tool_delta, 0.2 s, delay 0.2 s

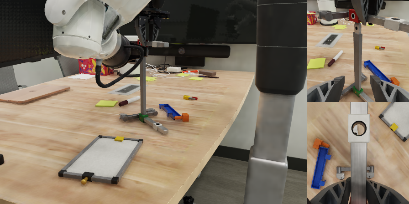R -21 36 783, 0 100 -9, -88 -5 -48, 16. L -67 78 649, 22 34 91, 97 0 -24, 30. Camera 294, 0 27 96, 100 0 0

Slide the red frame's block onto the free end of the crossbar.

R499496508501504500484 L500500500500500500501
